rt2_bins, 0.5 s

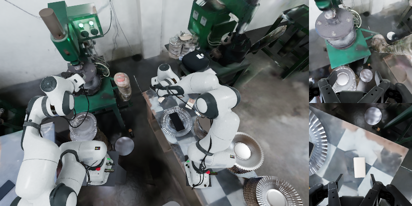R 534 -93 98, 4 0 -100, 64 76 2, 66. L 350 411 382, 46 1 -89, -1 -100 -2, 89. Camera -193 -41 1245, 49 1 -87, 3 -100 1

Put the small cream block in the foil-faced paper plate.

0 129 129 128 128 128 131 66 128 128 128 128 128 128 0
